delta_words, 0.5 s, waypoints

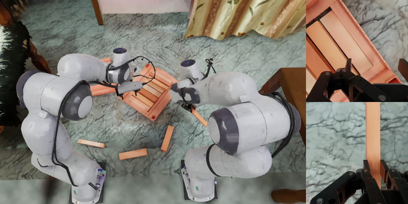R 246 995 464, 23 94 -23, -77 3 -63, 22. L -131 1029 563, 6 98 -21, -95 -1 -31, 80. Camera 1114, 1 89 46, 100 -2 0

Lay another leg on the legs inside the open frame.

R left 48 down 4 away 37 tipnear 2 cw 3 tipleft 1 close 22 L left 66 up 11 near 54 tipnear 4 cw 13 tipright 1 open 1
